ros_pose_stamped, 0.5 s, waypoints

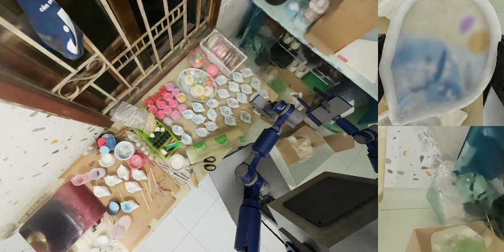R 387 -405 116, 92 -1 -39, 10 -96 27, 86. L 433 -142 74, 8 -28 -96, -95 -32 1, 55. Camera 423 316 913, 13 -7 -99, -45 -89 0
right_pose: {position: {x: 0.3872, y: -0.4053, z: 0.1164}, orientation: {x: 0.825, y: 0.118, z: 0.546, w: 0.084}}
right_gripper: {position: 0.0860}
left_pose: {position: {x: 0.4334, y: -0.1423, z: 0.0741}, orientation: {x: 0.803, y: -0.578, z: 0.115, w: 0.089}}
left_gripper: {position: 0.0545}

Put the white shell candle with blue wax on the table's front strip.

right_pose: {position: {x: 0.3872, y: -0.4052, z: 0.1162}, orientation: {x: 0.825, y: 0.119, z: 0.546, w: 0.084}}
left_pose: {position: {x: 0.4321, y: -0.1414, z: 0.0547}, orientation: {x: 0.801, y: -0.580, z: 0.112, w: 0.091}}
left_gripper: {position: 0.0488}
